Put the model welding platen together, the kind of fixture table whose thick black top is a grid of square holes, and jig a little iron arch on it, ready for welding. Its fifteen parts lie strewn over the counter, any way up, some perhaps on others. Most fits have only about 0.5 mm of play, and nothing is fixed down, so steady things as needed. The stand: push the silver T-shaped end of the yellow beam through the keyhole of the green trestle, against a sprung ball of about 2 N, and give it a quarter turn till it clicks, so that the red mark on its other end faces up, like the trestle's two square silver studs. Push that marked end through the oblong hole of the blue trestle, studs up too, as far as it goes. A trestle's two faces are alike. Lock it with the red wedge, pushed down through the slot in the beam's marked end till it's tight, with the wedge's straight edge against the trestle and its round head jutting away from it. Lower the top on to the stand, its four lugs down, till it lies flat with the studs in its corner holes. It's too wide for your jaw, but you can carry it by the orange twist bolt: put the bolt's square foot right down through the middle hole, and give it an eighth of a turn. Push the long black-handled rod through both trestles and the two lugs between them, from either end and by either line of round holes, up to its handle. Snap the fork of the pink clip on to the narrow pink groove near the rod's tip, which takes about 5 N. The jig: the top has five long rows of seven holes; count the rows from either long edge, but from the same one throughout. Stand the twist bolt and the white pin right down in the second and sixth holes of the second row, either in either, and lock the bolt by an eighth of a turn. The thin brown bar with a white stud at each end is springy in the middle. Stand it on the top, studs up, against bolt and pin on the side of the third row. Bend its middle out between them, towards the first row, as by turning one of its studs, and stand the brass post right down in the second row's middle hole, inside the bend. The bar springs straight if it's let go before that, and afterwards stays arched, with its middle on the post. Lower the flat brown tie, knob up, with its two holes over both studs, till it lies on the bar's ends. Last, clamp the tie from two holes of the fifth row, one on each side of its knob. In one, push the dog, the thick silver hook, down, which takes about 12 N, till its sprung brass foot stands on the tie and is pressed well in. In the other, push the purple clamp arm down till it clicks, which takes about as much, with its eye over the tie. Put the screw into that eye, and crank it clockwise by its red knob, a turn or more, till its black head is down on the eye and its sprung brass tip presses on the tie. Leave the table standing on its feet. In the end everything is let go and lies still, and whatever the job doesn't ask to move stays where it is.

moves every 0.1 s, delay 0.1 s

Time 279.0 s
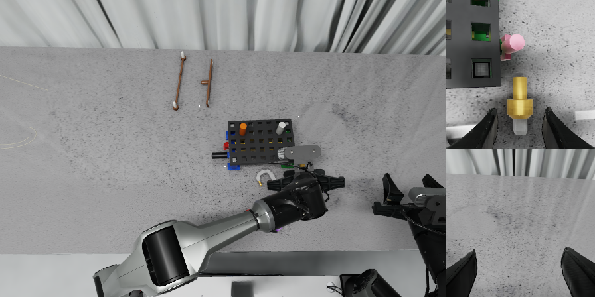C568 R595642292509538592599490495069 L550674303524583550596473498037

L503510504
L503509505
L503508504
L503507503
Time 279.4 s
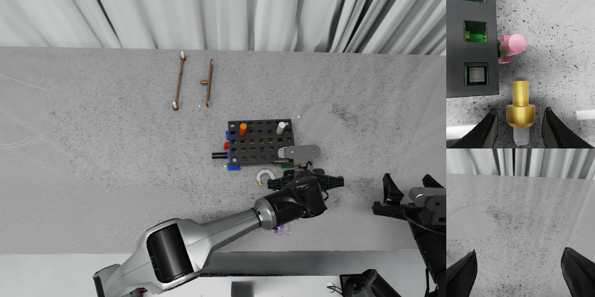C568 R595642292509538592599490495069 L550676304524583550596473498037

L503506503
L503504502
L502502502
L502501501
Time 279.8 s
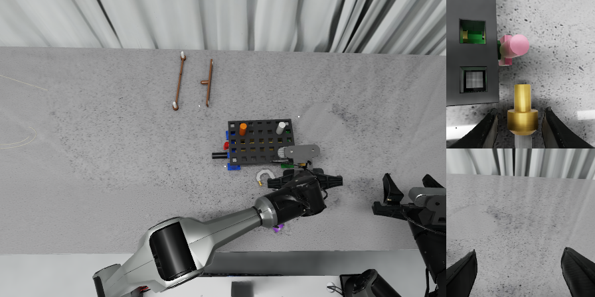C568 R595642292509538592599490495069 L551678305524583550596474498037

L502500501
L502500500
L502500500
hold
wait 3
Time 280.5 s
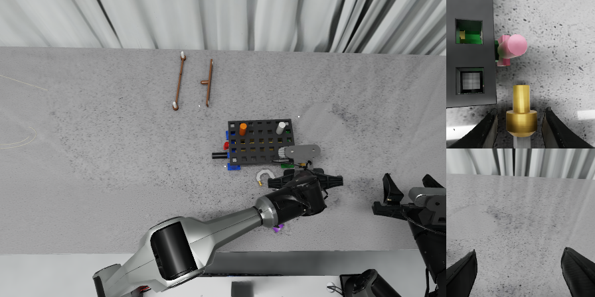C568 R595642292509538592599490495069 L551678305524583550596474498037

hold
hold
L500500500500500500463
L500500500500499500463
L500500500500499500476
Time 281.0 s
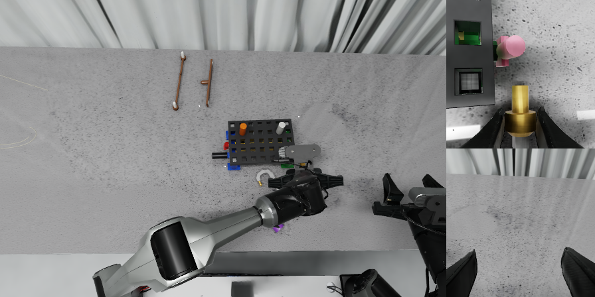C568 R595642292509538592599490495069 L551678305524583550596473498026

L500500500500500500476
L499500500500500500476
L499487500
L499473500
R491497504500497506500 L497460501
R483494507499494511500 L495453501
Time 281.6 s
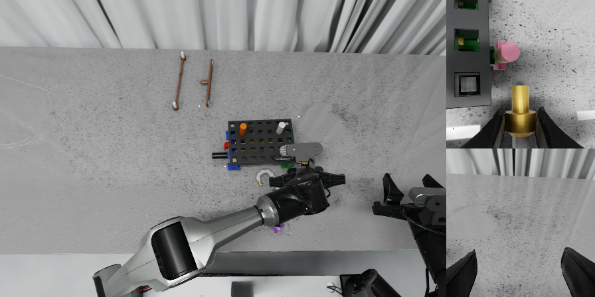C568 R594641292508538592599490495069 L552673305524583550596474498026

R484494506499495510500 L495465500
R480493507498494513500 L485469506499503500490
R477493507497493514500 L477471512499505500490
R481495506497494512500 L478474513499506500490
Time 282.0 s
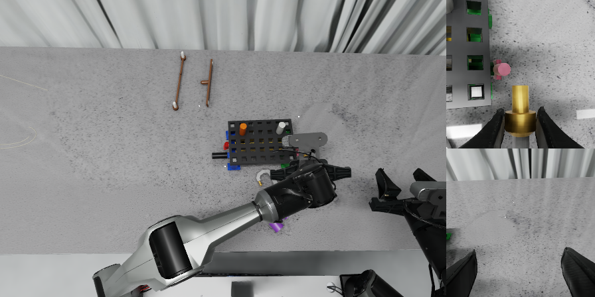C568 R588638295496539592600505503069 L549664308524584549597474496026

R480496505496494512496 L473476515500507499490
R478496505495493512500 L469481516500509499490
R477495505495493513500 L469483514500510499490
R471494504494492515500 L473481508502514497490
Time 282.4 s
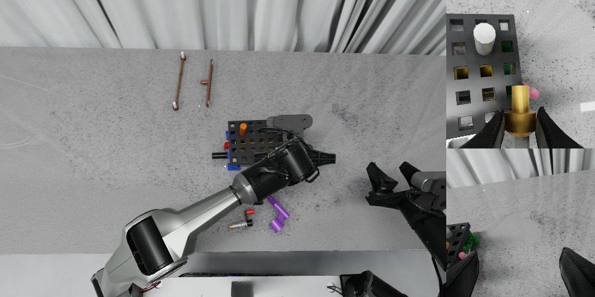C568 R581637298483541590598520510066 L538658314526585546596476489026

R467493504493491516500 L477480501503518495490
R462491503491490518495 L486479489504522494490
R461492502489490518495 L493478481505524493490
R459492500488490517500 L498478476507524493490
